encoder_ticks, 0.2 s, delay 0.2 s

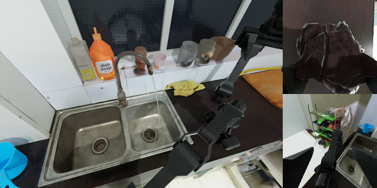R joints 0 66 107 -66 1 0, -46 -125 454, -14 89 -43, 99 16 0, 86. L joints -4 140 123 -57 7 21, -98 -134 34, -17 -26 -95, -86 51 1, 78. Camera -12 341 653, 48 -46 -74, -70 -72 0
2050,2798,3260,1296,2063,2052,86,2003,3645,3453,1402,2131,2289,78

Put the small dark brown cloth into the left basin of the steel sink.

2050,2798,3260,1296,2063,2052,86,1999,3554,3347,1462,2118,2280,74
